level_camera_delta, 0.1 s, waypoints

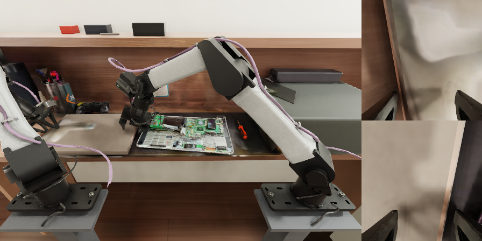R -195 390 541, -42 89 19, 91 40 11, 54. L -523 390 546, 46 88 15, 89 -45 -7, 54. Camera 417, 0 54 84, 100 0 0

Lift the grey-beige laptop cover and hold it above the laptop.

R492502501499500500501 L503500501501500499499
